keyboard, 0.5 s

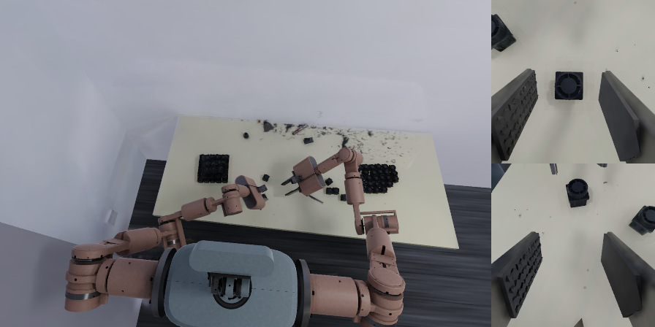R 211 1208 438, -62 77 -17, -27 0 96, 47. L 98 1225 412, 45 87 22, 43 1 -90, 47. Camera 1293, 1 90 43, 100 -1 0

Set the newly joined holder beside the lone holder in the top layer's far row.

L> d12 f21 w6 x5
